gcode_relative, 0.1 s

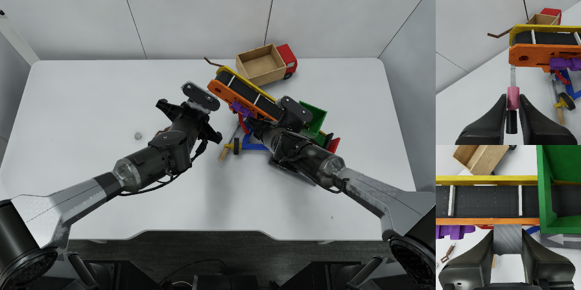R 351 -113 142, 59 7 -80, -40 -84 -37, 30. L 368 61 217, 76 -11 -65, -41 -85 -34, 16. Camera 2 -3 847, 40 2 -92, 1 -100 -2

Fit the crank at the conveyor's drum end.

T1 G91 G1 X0.0 Y0.0 Z0.0 A0.0 B0.0 C0.0 S0.0
T2 G91 G1 X1.0 Y-1.4 Z-2.4 A0.0 B0.0 C0.0 S0.0
